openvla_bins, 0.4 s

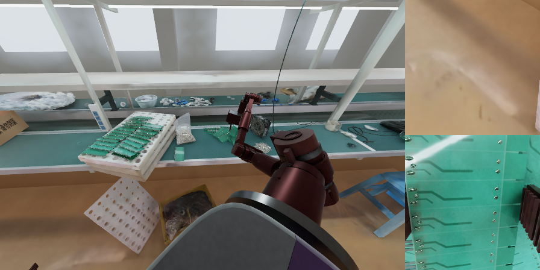R 249 -33 1038, -9 71 70, 91 34 -23, 59. L -730 570 516, -56 20 81, 68 -45 58, 92. Base. Head -46 34. Camera 646, 0 -81 -58

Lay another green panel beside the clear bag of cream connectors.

92 129 101 126 121 115 131 128 128 128 128 128 128 255 128 128 128 128 128
